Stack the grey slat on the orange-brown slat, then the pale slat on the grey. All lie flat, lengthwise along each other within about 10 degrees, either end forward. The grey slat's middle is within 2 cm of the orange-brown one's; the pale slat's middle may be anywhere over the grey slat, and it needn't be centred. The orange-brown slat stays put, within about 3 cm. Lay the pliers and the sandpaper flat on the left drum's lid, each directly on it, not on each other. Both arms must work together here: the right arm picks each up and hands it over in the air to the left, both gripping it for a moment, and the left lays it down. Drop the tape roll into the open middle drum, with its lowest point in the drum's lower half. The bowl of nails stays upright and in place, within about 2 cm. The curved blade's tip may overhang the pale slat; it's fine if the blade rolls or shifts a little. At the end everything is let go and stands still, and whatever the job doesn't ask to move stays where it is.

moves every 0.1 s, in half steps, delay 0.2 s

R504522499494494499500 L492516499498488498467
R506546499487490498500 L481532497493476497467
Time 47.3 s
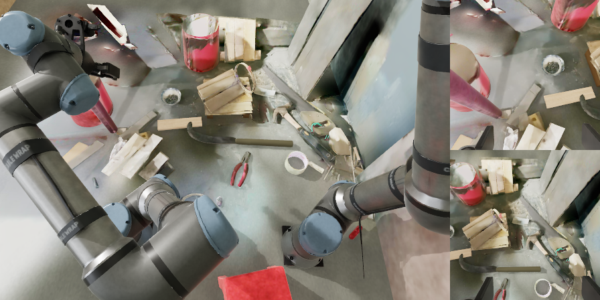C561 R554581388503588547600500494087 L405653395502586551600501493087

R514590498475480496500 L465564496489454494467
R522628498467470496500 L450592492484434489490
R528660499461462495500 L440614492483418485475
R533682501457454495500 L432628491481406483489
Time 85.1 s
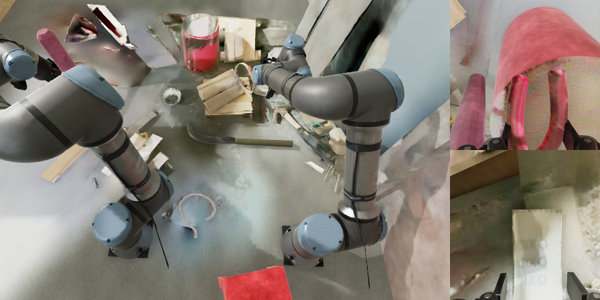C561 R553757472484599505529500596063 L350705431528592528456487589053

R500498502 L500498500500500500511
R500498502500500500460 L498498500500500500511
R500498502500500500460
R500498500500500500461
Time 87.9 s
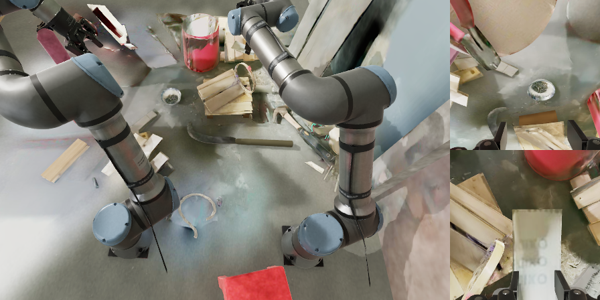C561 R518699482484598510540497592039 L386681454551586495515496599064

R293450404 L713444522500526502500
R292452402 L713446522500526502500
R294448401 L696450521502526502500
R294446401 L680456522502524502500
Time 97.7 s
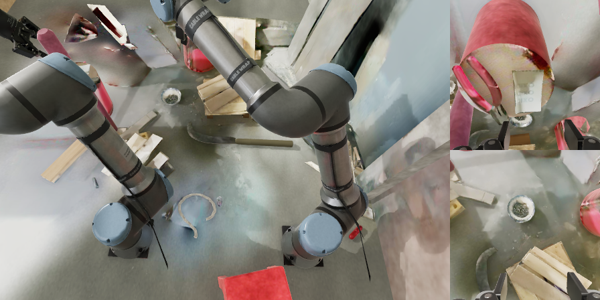C561 R465662452487599509539497592063 L337677448547586517489487599058

hold
hold
hold
hold
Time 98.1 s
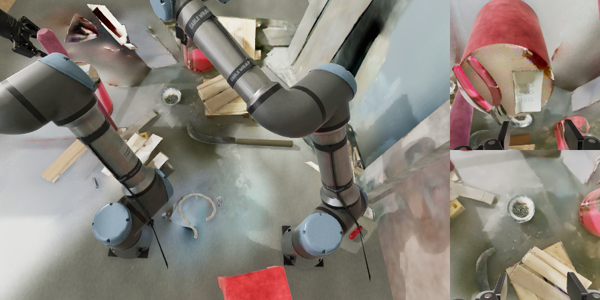C561 R465662452487599509539497592063 L337676448547587517489487599058

hold
hold
hold
hold
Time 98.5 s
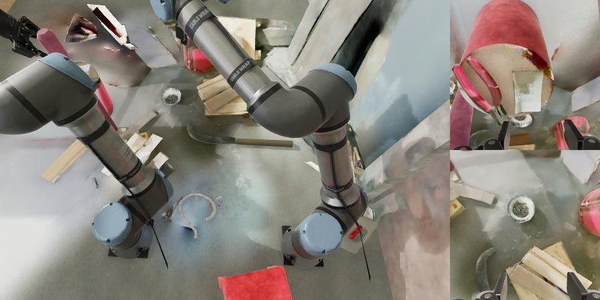C561 R465662452487599509539497592063 L337676448547587517489487599058

hold
hold
hold
hold
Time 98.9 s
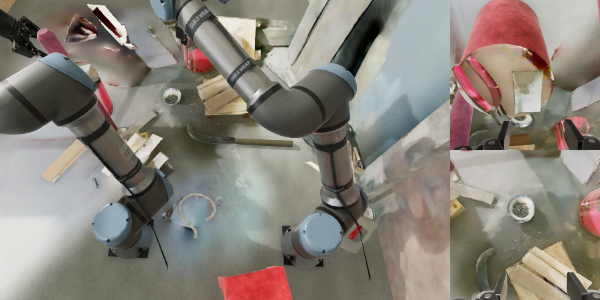C561 R465662452487599509539497592063 L337677448547587517489487599058

done
